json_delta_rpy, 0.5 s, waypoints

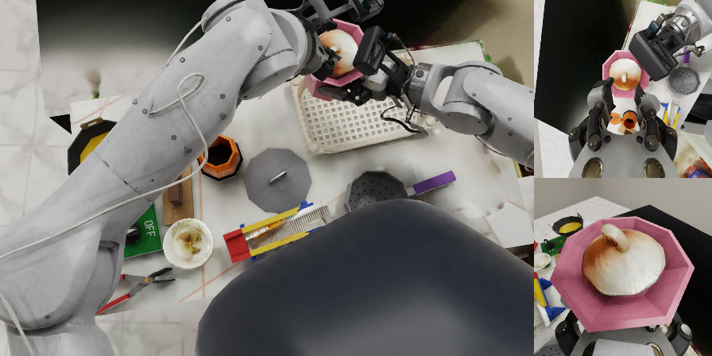R 471 -250 204, 72 63 -30, 66 -75 0, 95. L 457 -220 325, 16 -59 -79, -99 -7 -15, 34. Camera 181 19 1011, 19 -9 -98, -44 -90 0

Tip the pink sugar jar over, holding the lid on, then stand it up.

{"right": {"position": {"x": -23.0, "y": -44.9, "z": -61.2}, "rotation": {"roll": -0.5, "pitch": 0.6, "yaw": -0.2}, "grip": 0.45}, "left": {"position": {"x": -18.8, "y": 59.8, "z": 19.0}, "rotation": {"roll": -0.2, "pitch": -0.2, "yaw": 0.2}, "grip": 0.29}}
